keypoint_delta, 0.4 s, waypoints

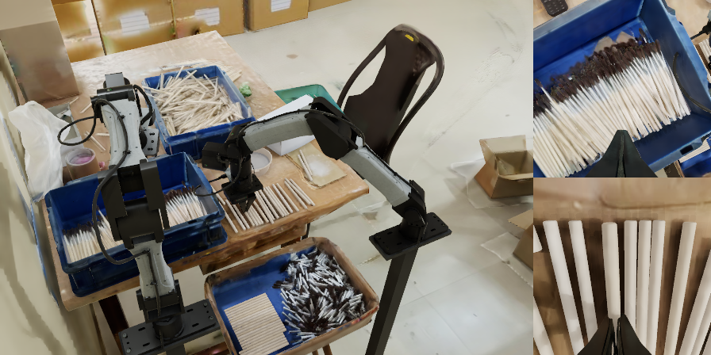R -67 964 943, 2 100 0, 90 -2 44, 5. L -293 710 857, 0 91 40, 100 0 -1, 0. Camera 981, 0 67 74, 100 0 0

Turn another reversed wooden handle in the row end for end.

R531439509474497515467501503 L500500500501500500501500500
